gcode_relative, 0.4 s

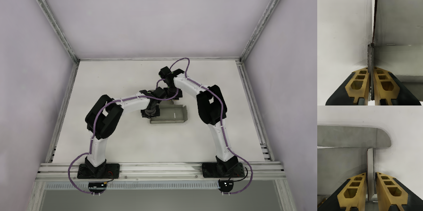R 403 -74 42, 13 -4 -99, 3 -100 5, 16. L 307 55 26, 20 2 -98, 2 -100 -2, 7. Camera -157 11 955, 49 0 -87, -1 -100 0

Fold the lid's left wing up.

T1 G91 G1 X0.3 Y1.7 Z0.7 A0.1 B-0.1 C0.1 S15.1
T2 G91 G1 X0.0 Y0.0 Z0.0 A0.0 B0.0 C0.0 S5.8
